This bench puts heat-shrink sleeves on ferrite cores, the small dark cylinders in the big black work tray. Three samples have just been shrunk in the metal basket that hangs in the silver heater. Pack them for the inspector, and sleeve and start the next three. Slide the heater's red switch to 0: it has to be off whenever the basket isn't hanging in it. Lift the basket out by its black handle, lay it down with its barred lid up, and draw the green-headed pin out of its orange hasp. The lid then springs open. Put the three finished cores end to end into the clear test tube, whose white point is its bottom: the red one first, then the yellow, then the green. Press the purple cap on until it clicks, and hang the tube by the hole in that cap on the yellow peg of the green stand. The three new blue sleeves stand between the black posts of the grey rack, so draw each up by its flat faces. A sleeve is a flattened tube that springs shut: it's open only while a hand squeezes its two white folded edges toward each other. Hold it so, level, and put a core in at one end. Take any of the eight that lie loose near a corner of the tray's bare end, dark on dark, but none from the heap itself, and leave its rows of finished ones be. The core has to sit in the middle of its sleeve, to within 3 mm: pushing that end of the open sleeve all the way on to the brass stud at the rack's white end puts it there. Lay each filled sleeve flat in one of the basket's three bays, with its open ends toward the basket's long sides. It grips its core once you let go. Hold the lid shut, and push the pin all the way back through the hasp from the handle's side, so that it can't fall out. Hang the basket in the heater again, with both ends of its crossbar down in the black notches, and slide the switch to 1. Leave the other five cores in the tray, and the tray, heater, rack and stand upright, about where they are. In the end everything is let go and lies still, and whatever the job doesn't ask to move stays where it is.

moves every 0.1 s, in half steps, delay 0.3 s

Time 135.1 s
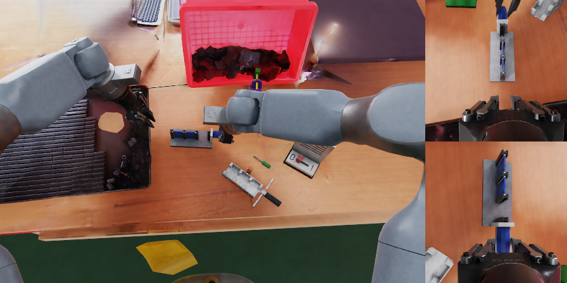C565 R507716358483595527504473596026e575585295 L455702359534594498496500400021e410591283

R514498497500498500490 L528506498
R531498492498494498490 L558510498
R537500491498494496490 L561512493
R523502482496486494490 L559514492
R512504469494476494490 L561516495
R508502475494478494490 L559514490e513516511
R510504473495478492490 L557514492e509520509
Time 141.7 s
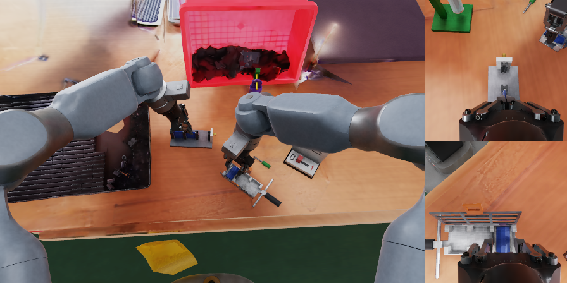C565 R518725327489598485422501562035e582593295 L485716358534594498496500400002e420603289

R502478500
R498454506502504504500 L500472500
R493438510501510510500 L500444500
R493446517502518520500 L502424502500494496498
R490464521504524526500e570510471 L504424502499490492498e467478483
R497484510501516516500e550516482 L504452498496494494498e477494488
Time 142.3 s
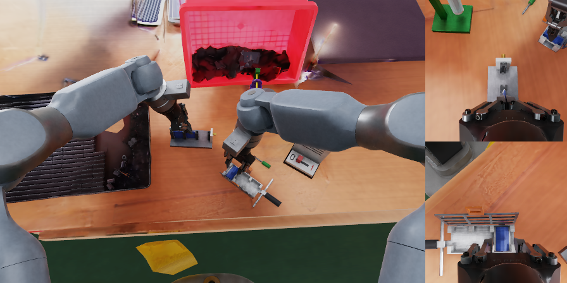C565 R517719328487598486423499564035e584591294 L484713358534594498496499400003e419601289

R491484509501516516500 L508476501495486490498
R485480515502522524500 L510488503493474483498
R492476521504526528500 L506492502492470479498
R491478519504526528500 L508496499490470479498
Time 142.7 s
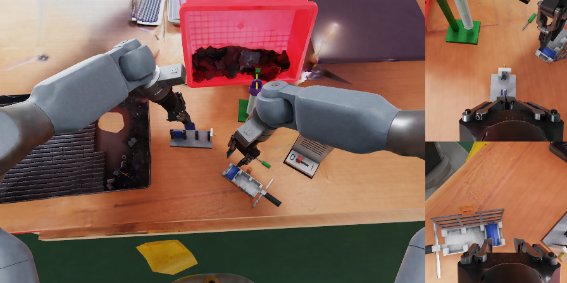C565 R516712332472595491433488573035e595591289 L485701358538593499502498400003e414597286

R487476519504526528500 L510496499490470479498
R489476519502526528500 L508496499490472479498
R487476517502526528500e551536466 L510494499490472479498
R489476519504526528500e549538464 L510494501492470479498
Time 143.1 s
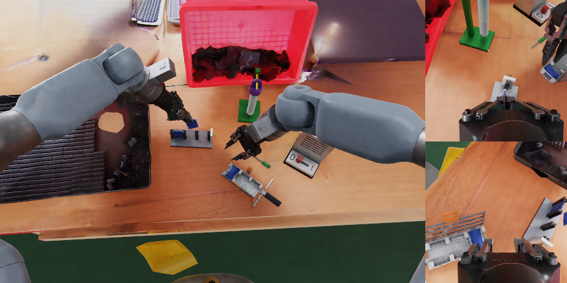C565 R513707338450587502455472585035e607595282 L487698360552586504525489404003e407601283

R487476517502526528500 L510494499492470479498
R487476517502526528500 L510496497490472479498
R487476519504526528500 L512496497490472479498e475510482
R489478517502526528500 L510494499490470479498e475506480
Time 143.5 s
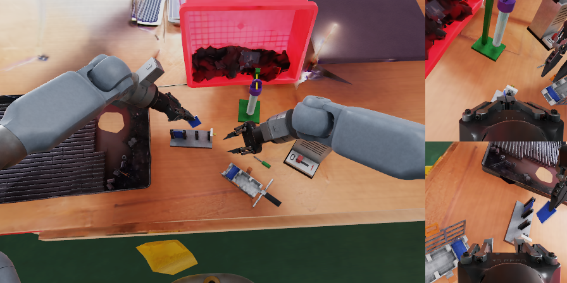C565 R510701343435575515479463590035e616601276 L488696361562578512543479412003e400606278

R487476517502524528500 L506496498491472481498
R487474517504524528500e524538474 L508494499491472481498
R487478519504526528500e520542477 L510496497490472479498
R483480519502526530500 L512492497490472479498
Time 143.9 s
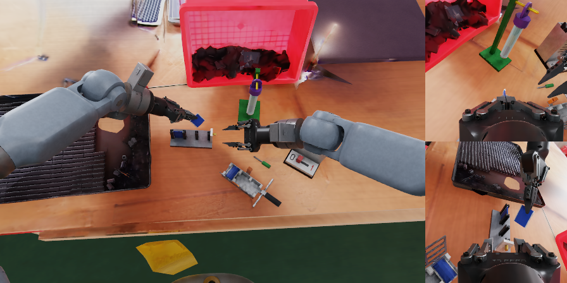C565 R508696348426560531505459591035e621607271 L489695362569569521557466425003e394610274

R477490516500516522500 L508498497493478485498e485504485
R479500512501508510500 L508496495497488490498e492494493
R481502515502506506500 L504498496496492494498
R485502511500506506500 L500498500496492496498
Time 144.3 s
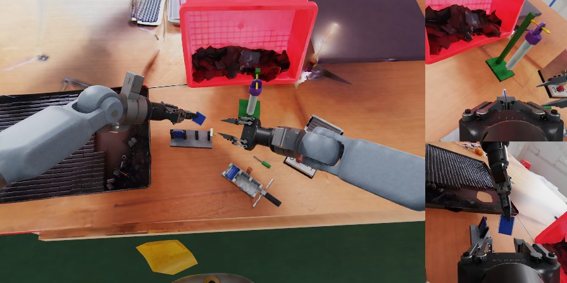C565 R505692353423546544526459588035e623613268 L491694363573562530564454439003e389613270

R487502509 L502500500498494496498
R489500507502502504500 L502498500498496496498
R491500509 L502500498498494496498
R494504506500502502500 L502498500498494496498
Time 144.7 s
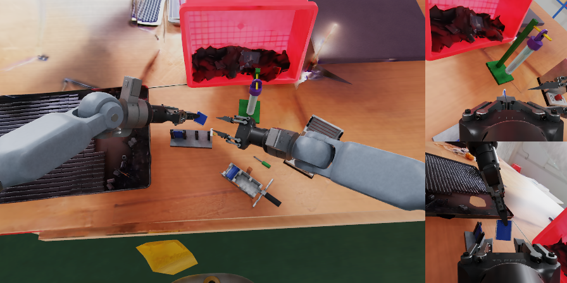C565 R501692355423542548532461586035e622615270 L491693363573559533566450444003e388613269

R491500509500504502500 L502500496498496496498e500492500
R494500506 Le502488502
R496502502
L506500498
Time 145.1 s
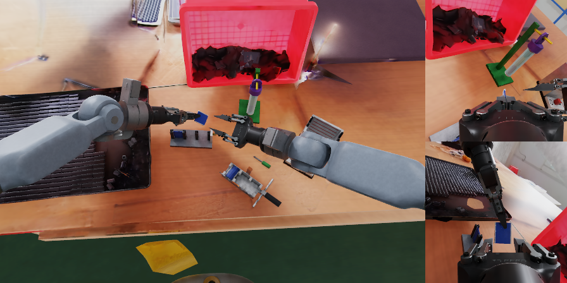C565 R500692357423540549534461585035e620616272 L492693363574558535567448447003e387613268

L506500498
hold
hold
hold
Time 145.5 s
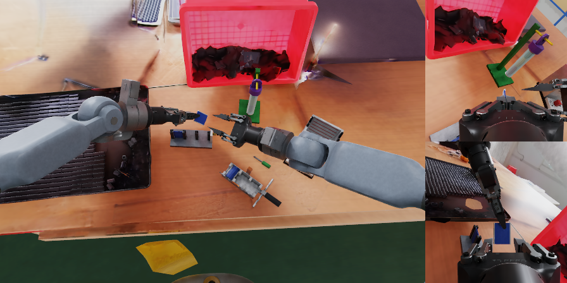C565 R499692357423540550535461585036e620617272 L492693363574558536567448447003e388612268

hold
R487506507500500502514
R477512514500500502514
R475512516500500500510
R487506511
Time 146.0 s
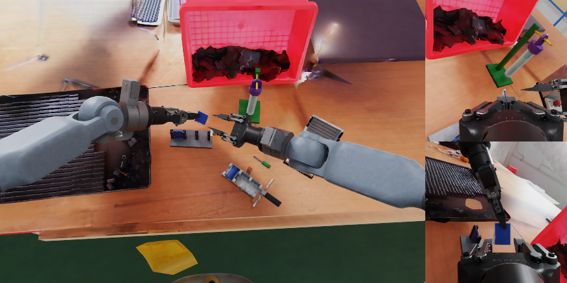C565 R499692358423539550535461585037e619617273 L492693363574557536567447447003e388612269

R489504509
R489506507
R487506507
R491506507
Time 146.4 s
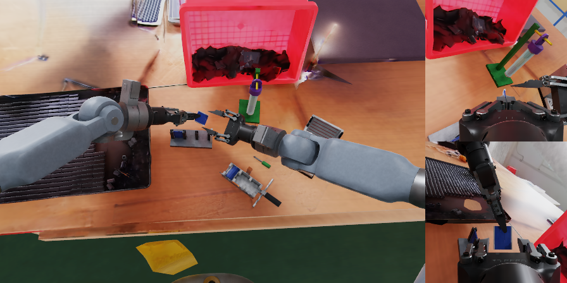C565 R495694360423539550535461585049e616619276 L492693363574557536567447447003e388612269

R491506507
R491504507
R489504507
R494504506e496512502
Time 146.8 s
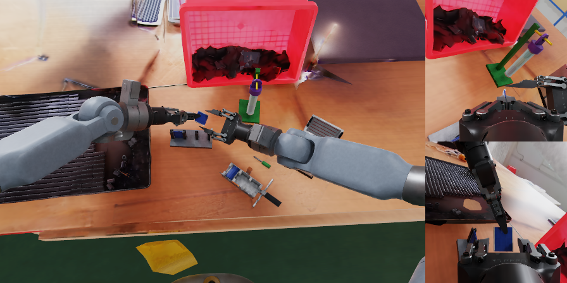C565 R492695361423539550535461585049e614620278 L492693363574557536567447447003e388612269

Re500512498
hold
hold
hold
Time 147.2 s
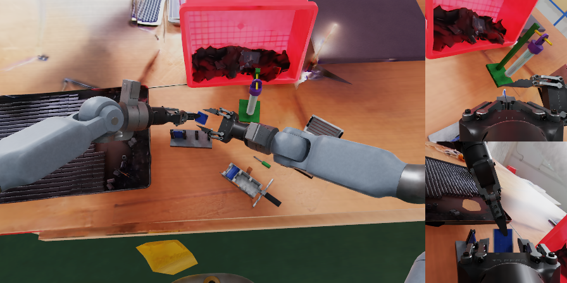C565 R491696363423539550536461585049e613621279 L492693363574557536567447447003e388612269

hold
R502500500502500502460
R502500500500500502460
R502502500500502500461
R500500500500502500466
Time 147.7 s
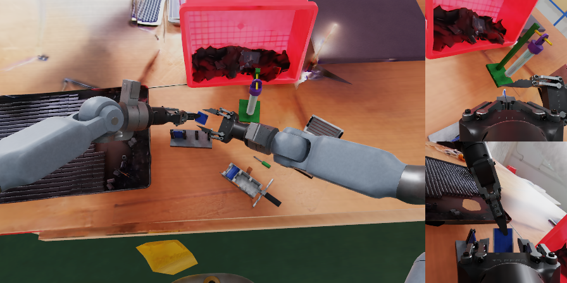C565 R491696363423539550536461585039e613622279 L492693363574557536567447447003e388612269

R500500500500500500466
R500500500500500500466
hold
hold
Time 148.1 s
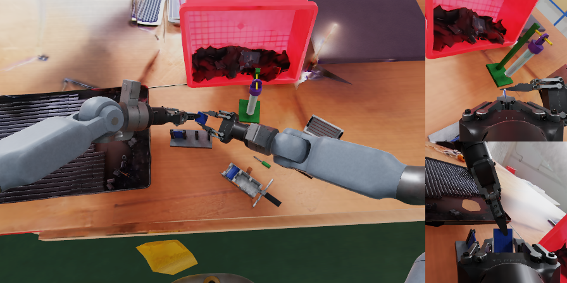C565 R491696363423539550536461585035e613622279 L492693363574558536567447447002e388612269

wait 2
L500498500500500500522
L500498500500500500522
L500500500500500500518
R498498500500500500474
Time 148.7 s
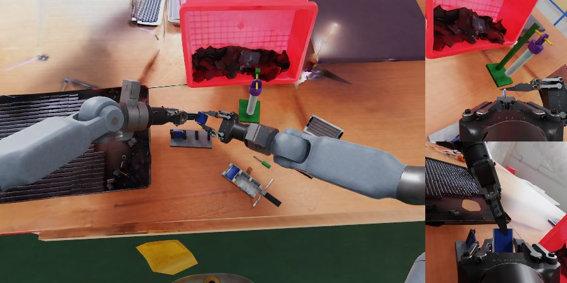C565 R491696363423539551536461585034e613622279 L492693363574558536567447447006e388612269

R498498500500500500474
R498498500500498500474
hold
L475488488500498502500
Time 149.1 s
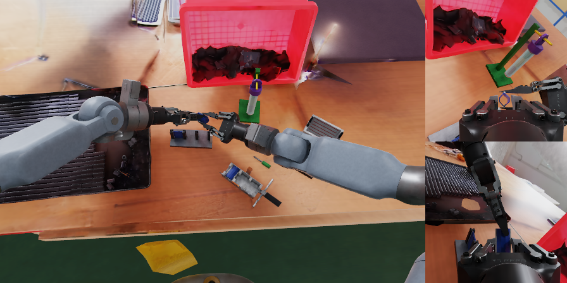C565 R491696363423539551536461585026e613622279 L492693363574557536567447447024e387612268

L450476476
L457480483
L462508477497492508500
L452526466497488516500
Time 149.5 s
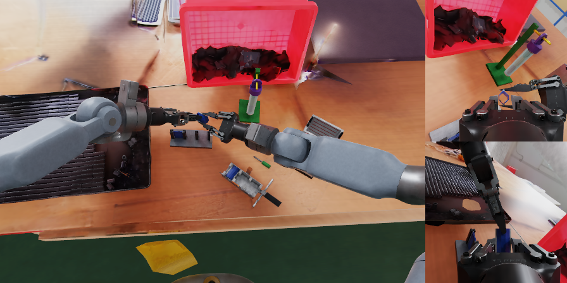C565 R491696363423539550536461585026e613622279 L487690361573558536567448448024e385611266

L439530459496486520500
L468518471497494512500
L470518472497494510500
L450526470499488516500
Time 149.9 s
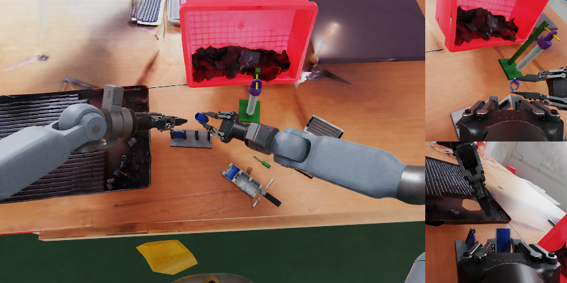C565 R491696363423539550536461585026e613622279 L477693356564565541576454454024e379609258

L439532461497484518500
L470518474497492510500
R502502494499496492490 L468518475499492510500
R505502488497492484490 L448524472499488516500
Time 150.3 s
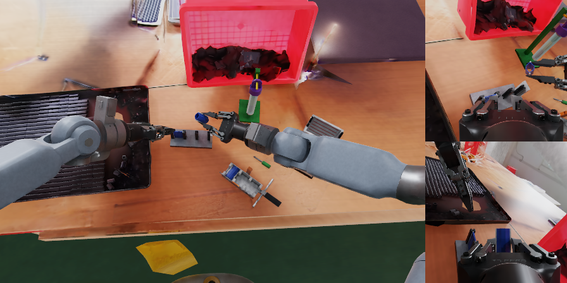C565 R491696363423539550536461585026e613621279 L468698350554572545584462461024e375607252

R505498488498490480490 L439532461497486518500
R505498492499494488490 L468518473497492512500
R503500490499494488490 L468520473497492510500
R505508484495492482490 L450524472499488516500
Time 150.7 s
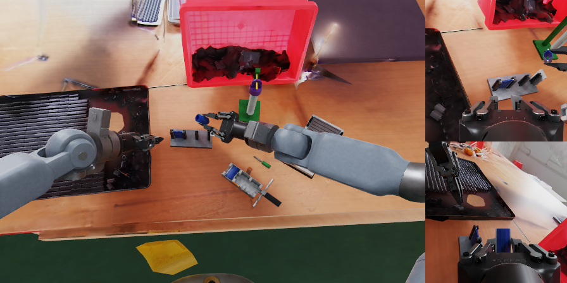C565 R492697361425547546528460587026e613618279 L458702345543577548590470468024e372607247

R503500486496490480490 L437532463497484518500
R501498492499492488490 L468518475497492510500
R503500490499492486490 L466518475497492510500
R507506486495492482490 L448524470499488516500
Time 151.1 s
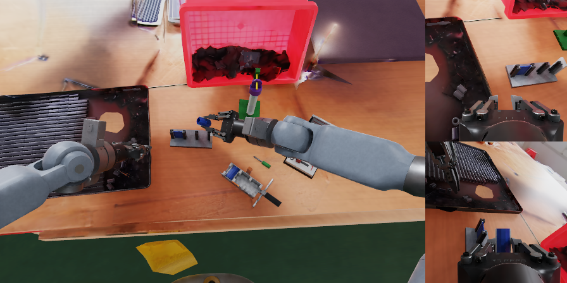C565 R493697359428555542520460589026e612614280 L450706341532581549594477475024e370607243

R503498488498490480490e491484507 L439532461497486518500
R503500492499494488490e496494504 L466522473497492512500
R503500492499494488490 L464522475497490512500
R505504488497492484490 L454526470499488514500
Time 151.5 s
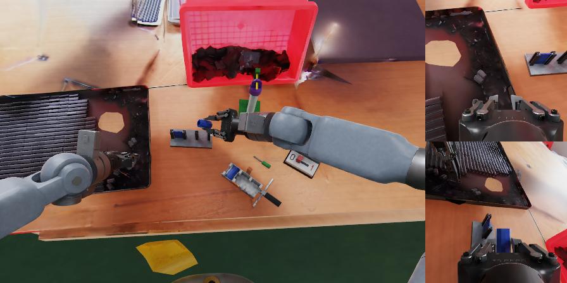C565 R494698357433566535508460591026e610609282 L439711335518584550598488484024e369608239

R503500490497490484490 L453530464497488514500e493516481
R506502494497494486490 L462524471497490512500
R511504491496492478490 L481512487498496506500
R509504485496486470490 L494504496
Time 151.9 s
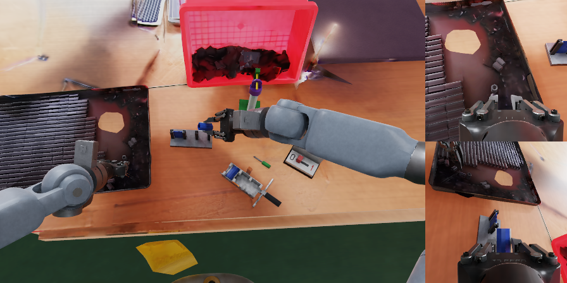C565 R494698354438572530500461592026e608606283 L431716330507586550600497492024e368608236

R507498486496484470490 L496502498
R511500485494484469490e460470521 L496502500
R513502487496486470490e460476519
R507500490498490476490
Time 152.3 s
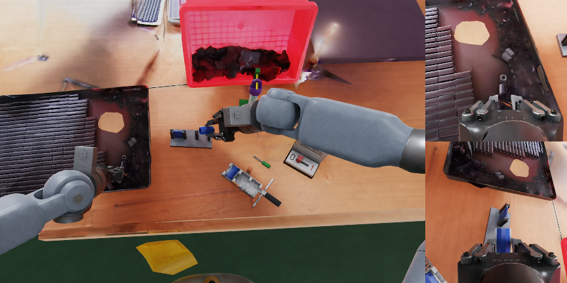C565 R495699352448582524487465593026e603601286 L429717328504587549600500493024e367610235

R505500492498490480490
R508502499499496488490
R506500498499496490490
R509504493497494486490
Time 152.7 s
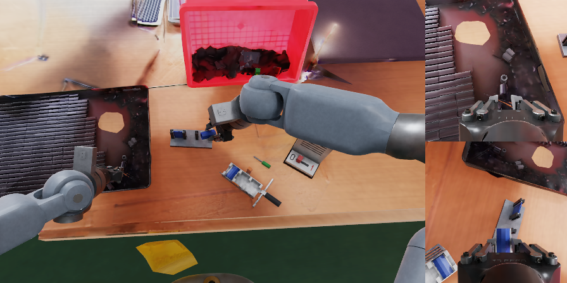C565 R497699348463591516472472592026e595595290 L429717328504587549600500493024e367610235

R507502492497492482490
R506500496499492484490
R506500500501496492490
R504502502
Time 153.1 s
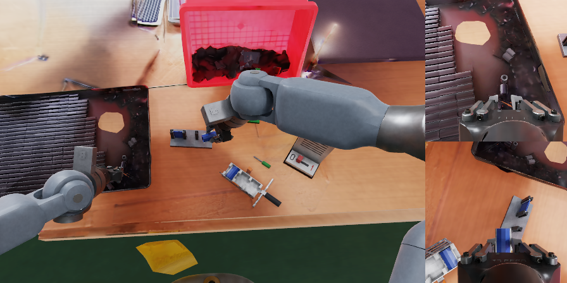C565 R498700346473595512464478591026e590592292 L428717328504587549600500493024e367610235

R504502502
hold
hold
hold
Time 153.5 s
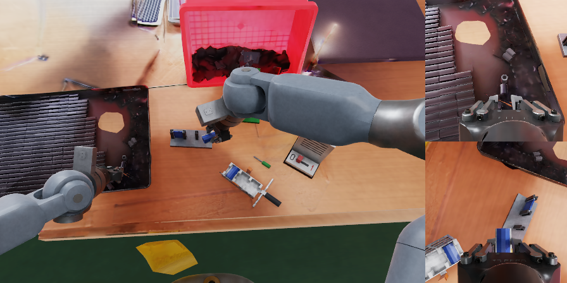C565 R499699346476596512462479590026e587590293 L428717328504587549600500493024e368610236

hold
L500510506
L501520510
L503522512
L503518510
L501516510
L502510506
L502508504
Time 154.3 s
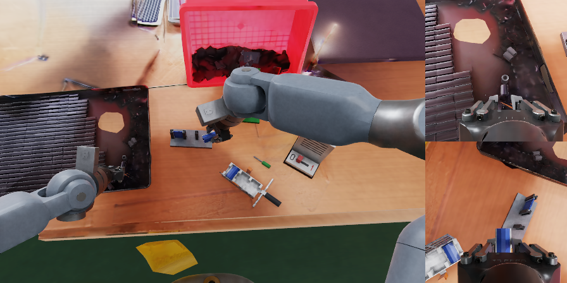C565 R499699346476596512462479590026e587590293 L428721330503587549600500494024e368611238

L504508506
L504510506
L504510506
L504510506
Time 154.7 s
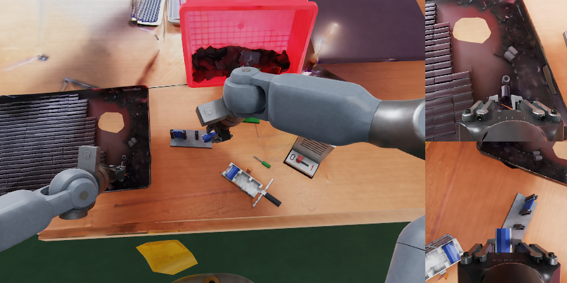C565 R499699346476596512462479590026e587590293 L428723331503587549600500494024e369611240

L504506504
hold
hold
hold
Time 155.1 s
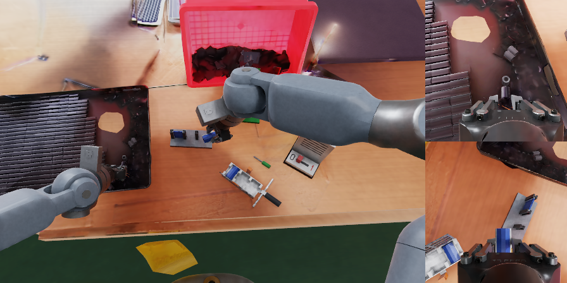C565 R499699346476596512462479590026e587590293 L428725332503587549600500494024e370612241

hold
hold
hold
L500500500500498500476
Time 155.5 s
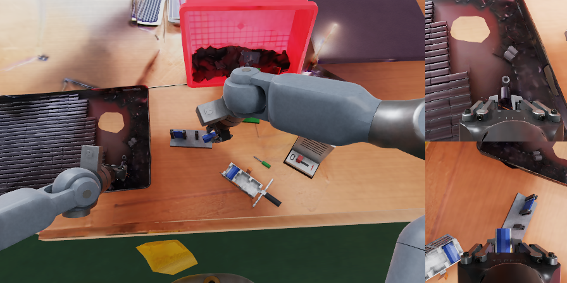C565 R499699346476596512462479590026e587590293 L429725332503587549600500493024e370612242

L500500500500498500476
L500500500500500500485
L500498500500500500488
L500498500500500500488
L500498500500500500488
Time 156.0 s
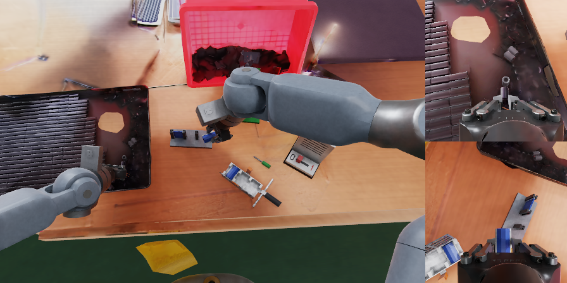C565 R499699346476596512462479590026e587590293 L429725332503587549600500494012e370611242

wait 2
L504468500502502502490
L508436503504504502490
L531434510514516507490
L549454510519526515490
L560476501519530517490
L562480503521532516490e505514514
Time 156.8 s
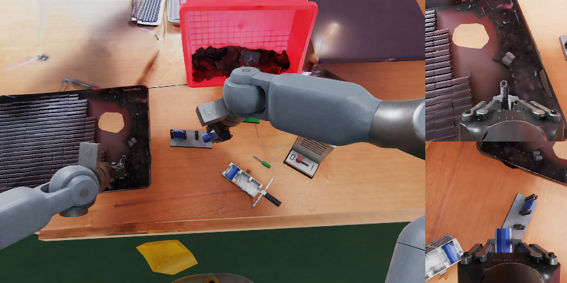C565 R499699346476596512462479590026e587590293 L430716333503585553599504489012e369610240

L556484500519530515490e505518512
L558486498517530517490
L560482503519532517490
L558486500519530517490
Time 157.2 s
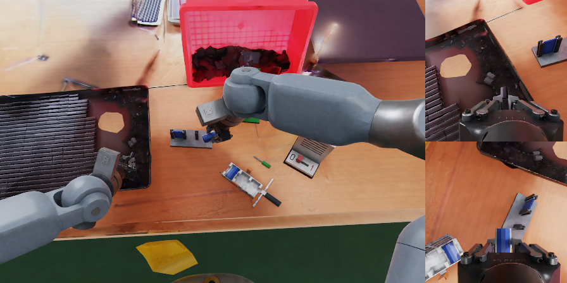C565 R499699346476596512462479590026e587590293 L440711335504577563594518472012e370610242

L554490498517530517490
L558488500517530517490e510512521
L554486500519530517490e510514521
L558484502519530515490
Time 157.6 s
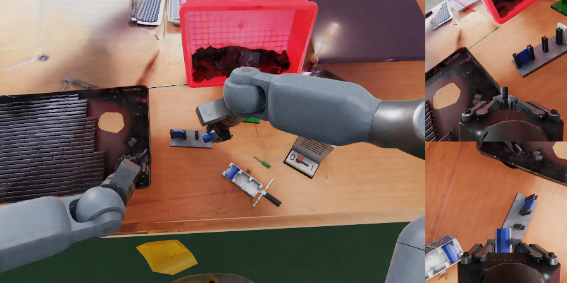C565 R499699346476596512462479590026e587590293 L453706336511567573581537455012e373612248

L556488500519530517490
L554486502519530517490
L554484502519530517490
L554484506519530517490
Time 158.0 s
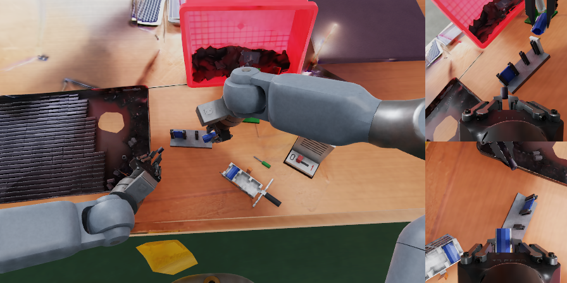C565 R499699346476596512462479590026e587590293 L464703337519558579565553445012e375613252

L556488508517526515490
L551490512513520513490
L545492511511516511490
L525494510508508507490
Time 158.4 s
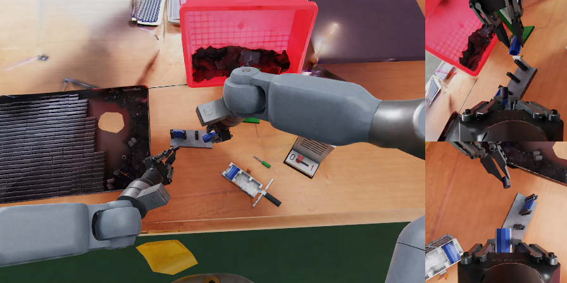C565 R499699346476596512462479590026e587590293 L475699338529550582546567442012e379612259

L517500509
L521502510500502502490
L523500510
L517500509
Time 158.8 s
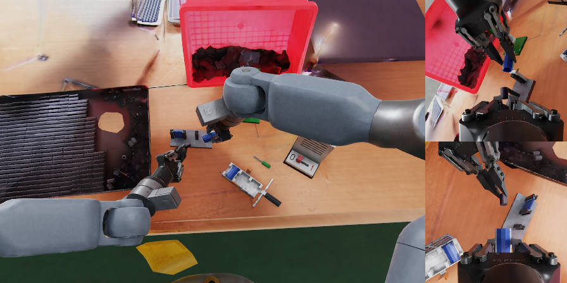C565 R499699346476596512462479590026e587590293 L482698340533547582539572443012e383611264

L515500507
L514502505e519490519
L512502505502502500490e519486519
L510500507
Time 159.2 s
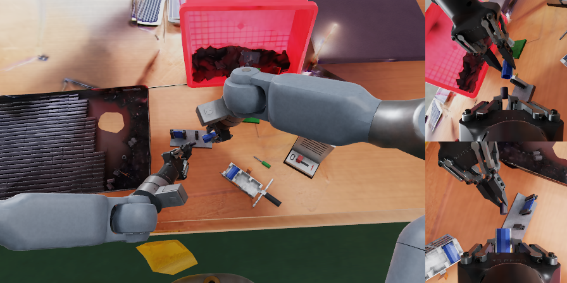C565 R499699346476596512462479590026e587590293 L486698341533548582538573442012e387611267

L508500507
L508498505
L506498504
Le508492507
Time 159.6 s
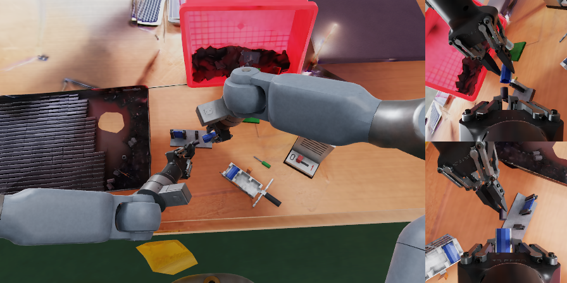C565 R499699346476596512462479590026e587590293 L488698342534547582537573443012e389610270

Le508492507
hold
hold
hold
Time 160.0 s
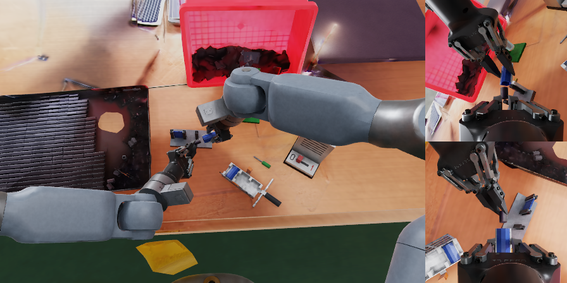C565 R499699346476596512462479590026e587590293 L489698342534547582537573443012e390610271

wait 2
L508500503
L516500505500498502490
L515500507
L516500505
L506500504e513492511
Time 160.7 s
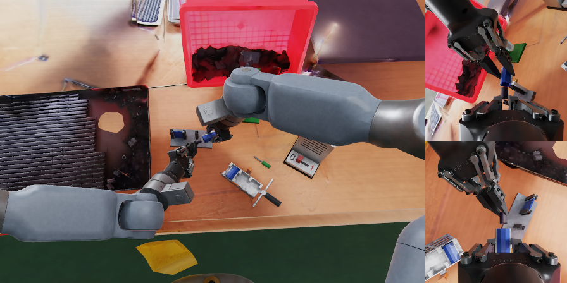C565 R499699346476596512462479590026e587590293 L490698343533547582537573443012e391609272

L504498500e510490507
L502500502
L502504502
L504506502
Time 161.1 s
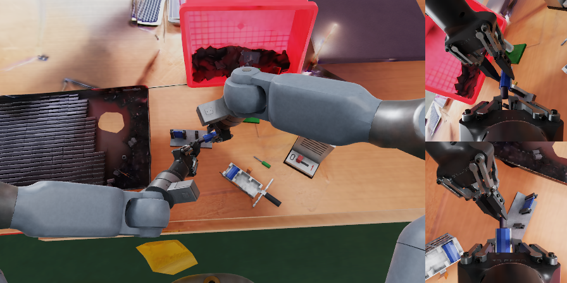C565 R499700347476596512462479590026e587590292 L491698344532548582537573443012e394609274

L504508500
L502504500e511492509
Le511486509
L502500500
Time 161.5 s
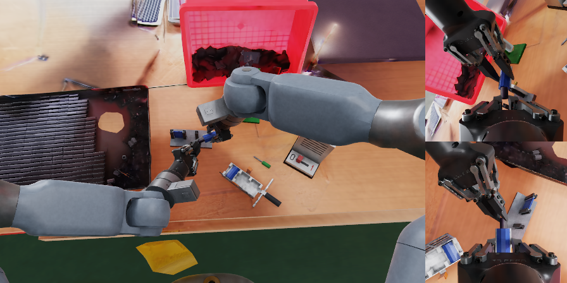C565 R499699347476596512462479590026e587590292 L492699344533547582537574443012e395609275

L506500502498500504490
L506500502
L506498502495498510490
L504498502493496515490
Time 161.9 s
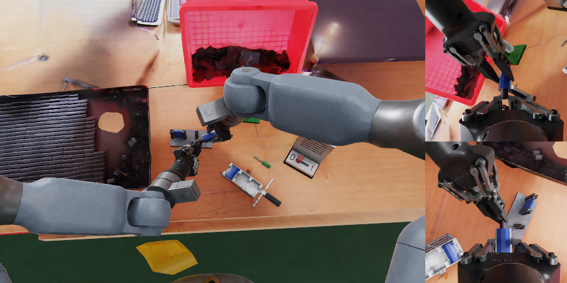C565 R499700346476596512462479590026e587590293 L492699344532548582536573443012e397607277

L506498502495496514490e540464525
L506498500497498510490e542458523
L502498502500500506490
hold
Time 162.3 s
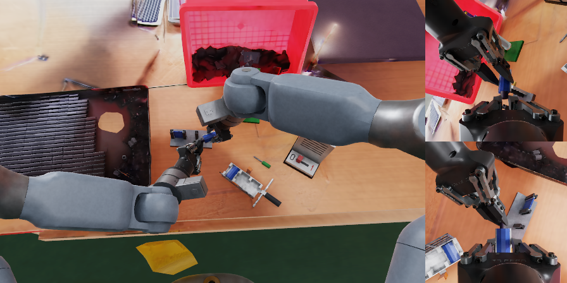C565 R499700346476596512462479590026e587590293 L493698345527552581532574441012e400605279

hold
hold
L500500500500500500514
L500500500500500500510
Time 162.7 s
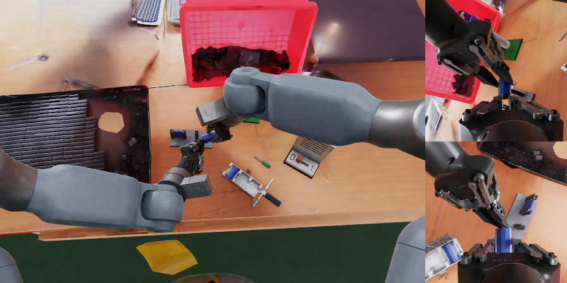C565 R499699346476596512462479590026e587590293 L494698345525554580530574441012e405600281

L500500500500500500509
L500504496
L500504496
L500504496
L500504496
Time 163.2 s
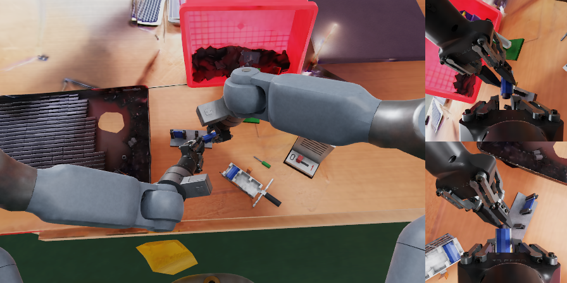C565 R499700346476596512462479590026e587590293 L494698345525553581530575441020e404600281

L481500481
L461494465
L438496469488504501500
R506504500 L431492485482508501500e448424440
R506504500 L446484504490504501500e471436458
R523516514502516500490e506500496 L460492519482506503500
